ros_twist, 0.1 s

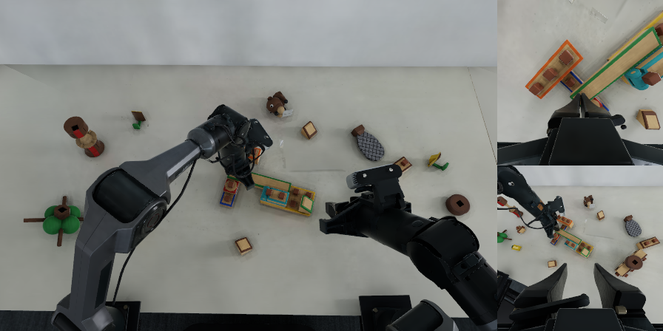R 204 -167 233, 51 31 -80, 26 -94 -20, 44. L 354 42 50, 1 0 -100, -86 -51 0, 0. Camera 2 2 849, 42 1 -91, 1 -100 0

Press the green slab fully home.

right_twist: {linear: {x: 0.000, y: 0.000, z: 0.000}, angular: {x: 0.00, y: 0.00, z: 0.00}}
right_gripper: {position: 0.045}
left_twist: {linear: {x: 0.005, y: 0.000, z: 0.004}, angular: {x: 0.00, y: 0.00, z: 0.00}}
left_gripper: {position: 0.000}
